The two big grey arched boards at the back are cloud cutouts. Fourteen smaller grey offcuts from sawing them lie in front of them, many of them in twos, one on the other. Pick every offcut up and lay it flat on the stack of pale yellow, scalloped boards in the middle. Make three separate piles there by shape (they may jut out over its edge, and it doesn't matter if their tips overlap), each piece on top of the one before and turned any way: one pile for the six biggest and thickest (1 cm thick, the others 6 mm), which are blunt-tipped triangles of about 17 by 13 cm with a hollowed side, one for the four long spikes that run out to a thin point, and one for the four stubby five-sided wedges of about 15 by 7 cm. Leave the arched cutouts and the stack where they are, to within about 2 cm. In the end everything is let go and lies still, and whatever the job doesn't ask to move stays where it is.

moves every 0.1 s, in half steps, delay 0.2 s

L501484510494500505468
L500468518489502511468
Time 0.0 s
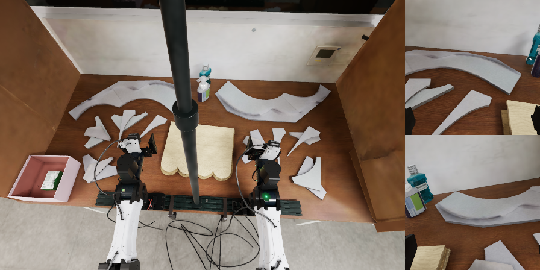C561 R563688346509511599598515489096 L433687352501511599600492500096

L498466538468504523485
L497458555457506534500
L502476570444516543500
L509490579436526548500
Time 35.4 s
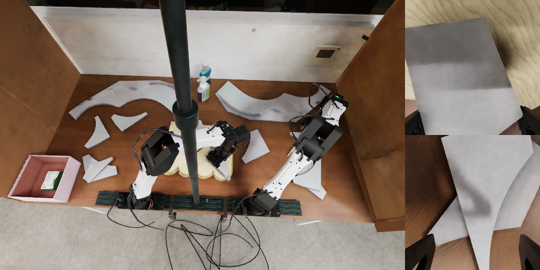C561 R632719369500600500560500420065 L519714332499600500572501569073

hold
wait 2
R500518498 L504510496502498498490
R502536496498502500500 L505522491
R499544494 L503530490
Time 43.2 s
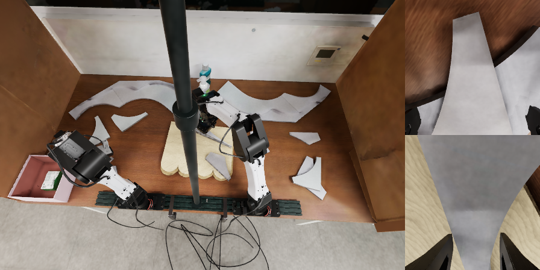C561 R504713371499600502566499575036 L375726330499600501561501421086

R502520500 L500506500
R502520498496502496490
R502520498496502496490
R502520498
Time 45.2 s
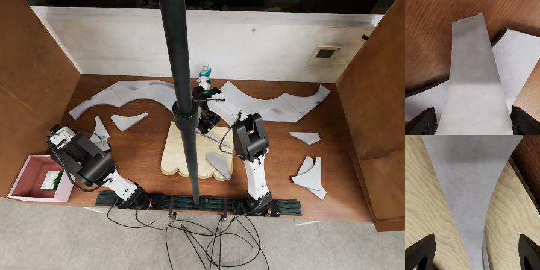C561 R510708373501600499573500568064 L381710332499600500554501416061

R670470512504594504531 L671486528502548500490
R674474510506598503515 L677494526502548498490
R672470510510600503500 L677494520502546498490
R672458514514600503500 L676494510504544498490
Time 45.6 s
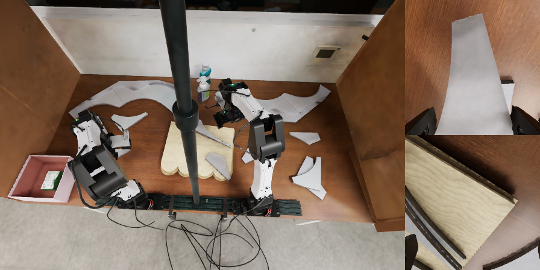C561 R538706375501600498596500527094 L408706339498600501523502403061

R675448520518602502500 L677496500502542498490
R676464510512602501500 L678492494502542496490
R675474502508602499500 L678488494502540496490
R674476496508602499500 L679488483502540496490
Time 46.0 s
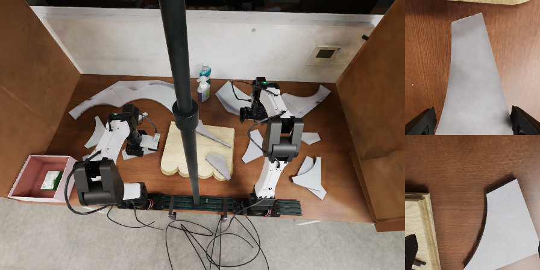C561 R568705376500600499596500474094 L438706342499600503488503401061

R674484492506602501500 L683486483503540494490
R680492487506602501500 L682482471505540493490
R684494487508604501500 L680482467505540493490
R691506484512604499500 L681478463504542496490
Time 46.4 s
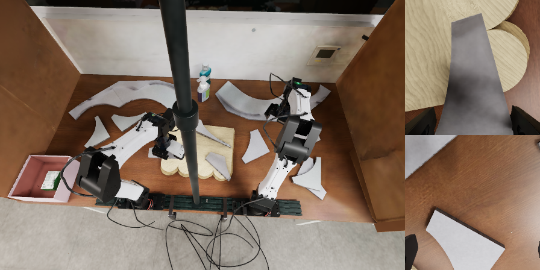C561 R598705374501600501569500427094 L468706337499600501457501410061

R695520484514606499500 L683474463504546496490
R675530480512594499500 L689476460505550493490
R653534482512584497500 L691478460507554491490
R572546493502552500500 L671488462507550491490
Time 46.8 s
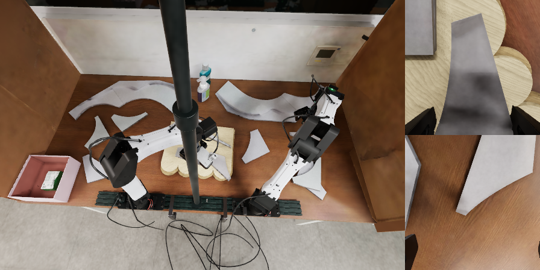C561 R630710369502600502520502402094 L499705331502600502432503427061

R505556508494528505500 L654494466505546489490
R481534512494512505500 L575522483500528500490
R483516514498506502500 L512546499495512511490
R495502507 L486536501495504511490
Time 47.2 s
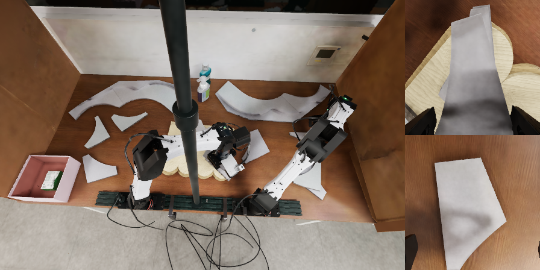C561 R637720368500600500499500400094 L524707326505600503417506445061

L488520501497502506490
L494504501
hold
hold
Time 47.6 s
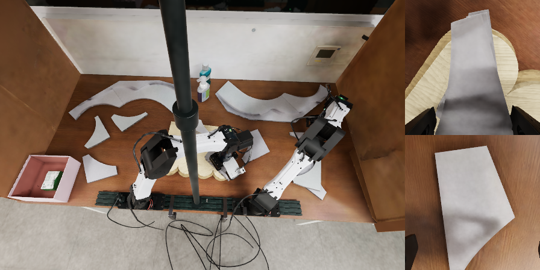C561 R636720368500600500498500400094 L523712327500600501416501446061

hold
hold
hold
hold
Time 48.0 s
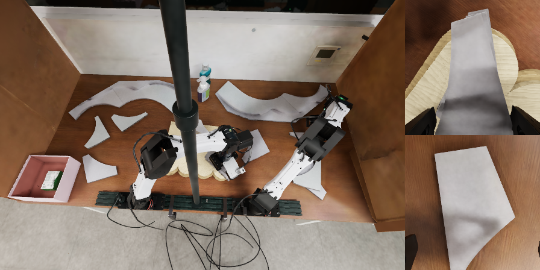C561 R636720368500600500497500400094 L523712327500600501415501447061

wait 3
R502518498 L500510498
R503536494 L500524500
R501544492 L502528502
R503540492 L504530502
R504530498 L504526502
R502528498 L504522500
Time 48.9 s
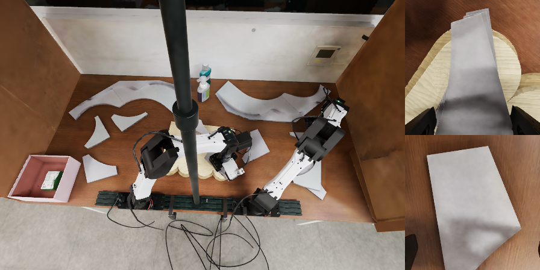C561 R637726369501600501497501400094 L523715327501600501415502447061

R502522498 L502514500
R502514496 L504508500
R502510496 L502506500
R502508496 L502506500
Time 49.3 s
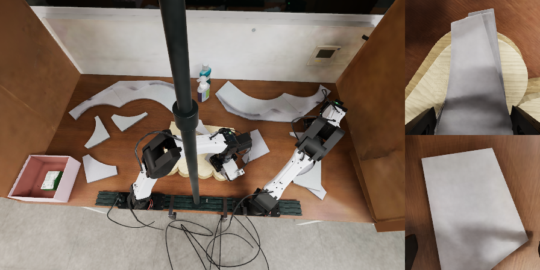C561 R637728369501600501497501400094 L523717327500600501415501447061

R504508496 L502506500
R504508496 L502506500
R502506496 L502506500
R500504498
hold
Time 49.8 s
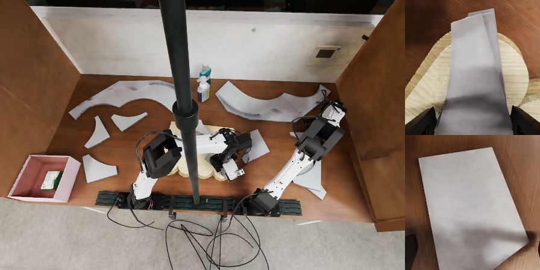C561 R637729369501600500497500400094 L523718327500600501415500447061

hold
hold
R500500500500498502460 L502500500500500500530
R500500500500498502460 L502500500498500500530
R500502504502498502460 L502500500500500500524
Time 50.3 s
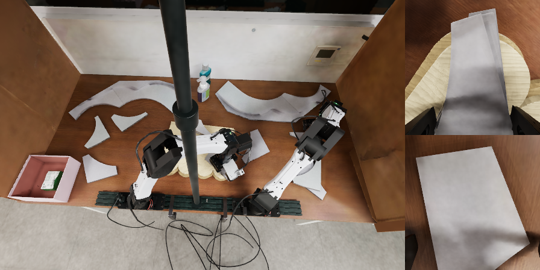C561 R637729368501600499497499400075 L523718327500600501415500447065

R501502506502500502460
R505458512506500497460 L509456505501500494500
R512414517509500493460 L517418508505500489500
R486382505508494495490 L504388524505492488500
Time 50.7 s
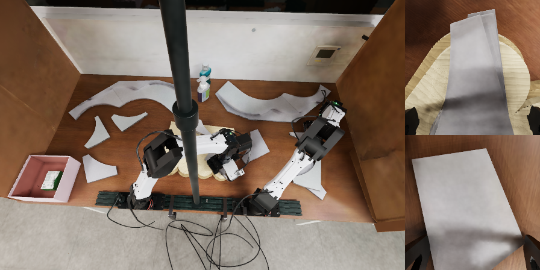C561 R637729368501600499497499400072 L523718327499600500415500447089

R461366494506488495490 L485376537507484485500
R418356477507482493490 L439402560505470489500
R384348481511476489490 L407432579505460491500
R347384472511470489490 L378462598503452494494
